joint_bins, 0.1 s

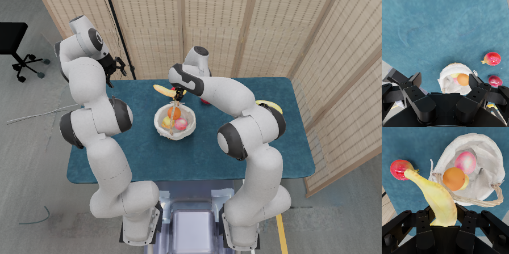R joints 19 20 8 -104 23 129 54, 573 103 246, -3 37 -93, -100 -7 1, 29. L joints 15 22 5 -83 -15 88 -80, 584 392 330, -19 -31 -93, 84 -54 1, 85. Camera -168 0 1268, 47 1 -88, 4 -100 1

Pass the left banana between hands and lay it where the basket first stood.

122 125 126 120 131 129 118 1 128 128 128 128 128 128 128 255
